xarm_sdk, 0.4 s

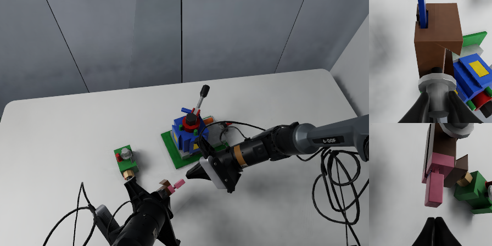R 258 -4 97, 4 81 -58, 56 46 69, 0. L 196 74 132, 65 -29 -71, 74 47 49, 17. Camera 10 48 710, 55 -8 -83, -14 -99 0
right.set_servo_cartesian([257.8, -3.5, 97.3, 130.1, -26.1, 156.7])
right.set_gripper_position(0)
left.set_servo_cartesian([195.8, 73.9, 132.1, 145.6, 30.9, 102.8])
left.set_gripper_position(143)

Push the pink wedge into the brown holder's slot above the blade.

right.set_servo_cartesian([254.5, -1.4, 93.9, 130.5, -27.0, 157.3])
left.set_servo_cartesian([195.5, 73.6, 132.0, 145.7, 30.9, 102.8])
left.set_gripper_position(0)
